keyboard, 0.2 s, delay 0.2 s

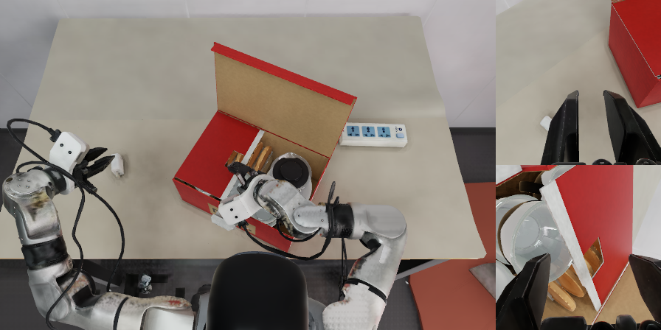R -27 717 315, -51 65 56, -43 -76 49, 60. L -290 645 333, 49 53 70, 76 14 -64, 19. Camera 876, -1 90 43, 100 1 0

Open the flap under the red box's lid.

R> a14 r1 w10
